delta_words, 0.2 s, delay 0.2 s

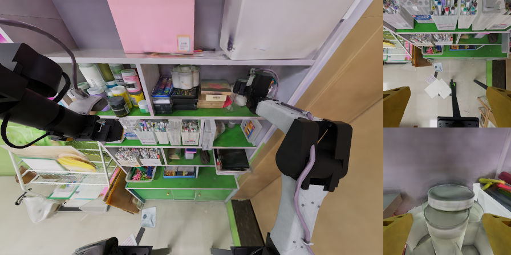R 314 229 612, 19 5 98, 98 0 -19, 88. L -279 246 231, -1 89 46, 100 0 1, 94. Camera 610, 1 67 74, 100 -1 0

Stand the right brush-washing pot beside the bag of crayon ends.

R right 2 up 1 away 15 tipnear 2 tipleft 1 close 1 L right 0 tipaway 0
